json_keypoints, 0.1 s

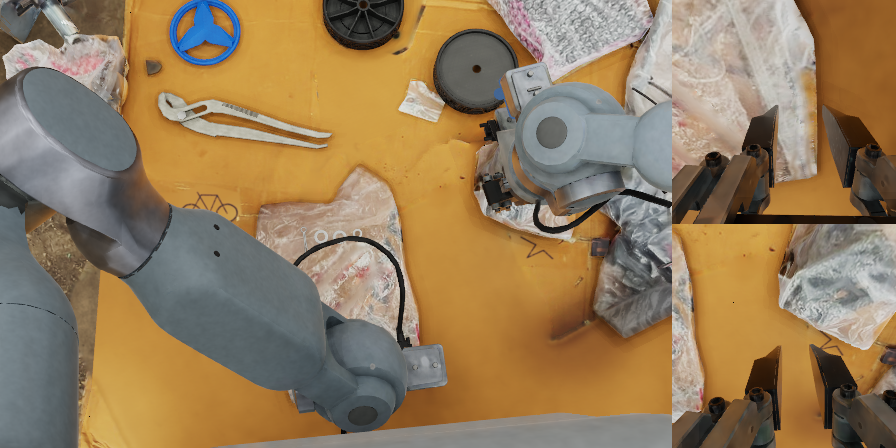R 309 -195 133, 0 0 -100, 16 -99 0, 19. L 124 7 43, -1 0 -100, -100 -3 1, 29. Camera 120 28 1193, 17 -2 -99, -10 -99 0
{"right": {"points": [309.6, -194.9, 252.9, 305.9, -175.9, 132.8, 312.2, -214.6, 132.9]}, "left": {"points": [124.8, 7.0, 162.9, 99.5, 5.8, 43.1, 148.5, 7.5, 42.8]}}

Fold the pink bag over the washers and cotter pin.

{"right": {"points": [309.6, -195.0, 252.9, 305.9, -175.9, 132.9, 312.2, -214.7, 133.0]}, "left": {"points": [126.8, 7.6, 161.9, 101.6, 6.7, 41.9, 151.7, 8.4, 41.9]}}
